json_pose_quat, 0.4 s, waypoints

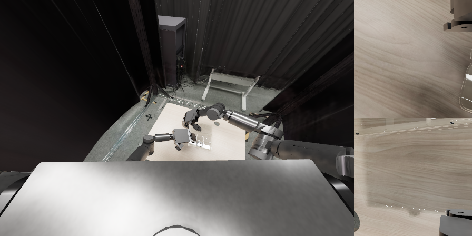R 465 -148 90, -24 -53 -82, -72 -46 51, 108, tips -60 -36 150, -95 -158 147, -71 -179 144, -5 -90 64. L 337 -53 55, -9 15 -98, 60 -78 -18, 108, tips -60 56 144, -86 177 130, -64 203 126, -11 105 32. Base. Camera 59 -1 797, 57 0 -82, -1 -100 0
{"right": {"position": [0.465, -0.148, 0.090], "rotation": [0.304, 0.855, -0.421, 0.007], "gripper": 0.108, "thumb": [-0.060, -0.036, 0.150], "index": [-0.095, -0.158, 0.147], "middle": [-0.071, -0.179, 0.144], "ring": [-0.005, -0.090, 0.064]}, "left": {"position": [0.337, -0.053, 0.055], "rotation": [0.087, -0.944, -0.319, 0.017], "gripper": 0.108, "thumb": [-0.060, 0.056, 0.144], "index": [-0.086, 0.177, 0.130], "middle": [-0.064, 0.203, 0.126], "ring": [-0.011, 0.105, 0.032]}, "base": [0.000, 0.000, 0.000]}

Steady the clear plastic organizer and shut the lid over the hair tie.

{"right": {"position": [0.462, -0.150, 0.070], "rotation": [0.307, 0.853, -0.422, 0.006], "gripper": 0.110, "index": [-0.094, -0.158, 0.147], "middle": [-0.071, -0.178, 0.144]}, "left": {"position": [0.342, -0.054, 0.051], "rotation": [0.089, -0.942, -0.324, 0.019], "gripper": 0.110, "middle": [-0.064, 0.204, 0.126]}}
